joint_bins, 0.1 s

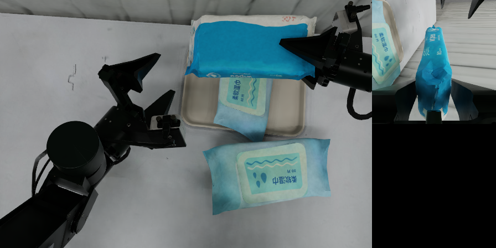R joints -2 133 95 0 -68 49, 535 -102 166, 30 93 -20, 4 20 98, 46. L joints -15 104 41 51 15 70, 456 99 193, 85 -48 -19, 35 27 90, 83. Camera 268 41 712, 22 2 -97, 10 -100 0

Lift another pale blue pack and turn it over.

119 133 147 82 131 94 1 128 132 138 116 133 90 255
